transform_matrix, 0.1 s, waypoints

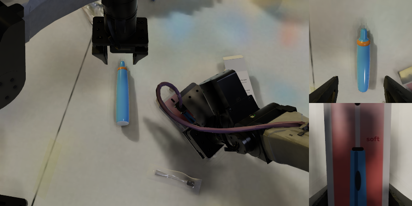R 233 -98 17, 21 27 -94, 78 -63 -1, 49. L 334 90 89, -16 -1 -99, 19 -98 -2, 52. Camera 8 11 724, 36 -1 -93, 15 -99 7
right matrix: 0.593 0.777 0.213 0.233 0.727 -0.630 0.274 -0.098 0.347 -0.008 -0.938 0.017; gripper: 0.049
left matrix: 0.968 0.192 -0.161 0.334 0.193 -0.981 -0.008 0.090 -0.159 -0.024 -0.987 0.089; gripper: 0.052

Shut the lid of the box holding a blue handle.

right matrix: 0.601 0.770 0.213 0.233 0.724 -0.637 0.265 -0.098 0.340 -0.005 -0.940 0.018; gripper: 0.047
left matrix: 0.970 0.190 -0.148 0.338 0.189 -0.982 -0.024 0.086 -0.150 -0.005 -0.989 0.089; gripper: 0.051
